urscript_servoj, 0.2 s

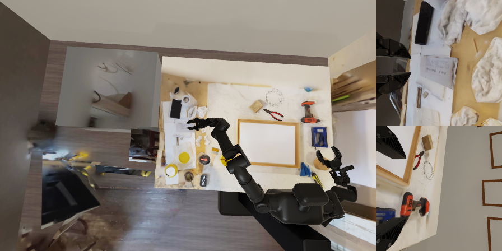R joints 30 -10 -51 -161 -38 57 31, 373 -318 203, 92 29 -26, 30 -95 -1, 108. L joints 50 144 -3 -71 30 21 -50, 470 694 119, -6 65 -76, -99 -15 -5, 30. Camera 309 690 1514, 11 1 -99, 6 -100 0
servoj([0.5273, -0.1769, -0.8956, -2.8046, -0.6634, 0.9904, 0.5428]) # right
rq_move(0) # right
servoj([0.8778, 2.5133, -0.0593, -1.2417, 0.5271, 0.3699, -0.8710]) # left
rq_move(184) # left

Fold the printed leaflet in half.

servoj([0.8791, 2.5141, -0.0642, -1.2431, 0.5232, 0.3706, -0.8724]) # left
rq_move(183) # left
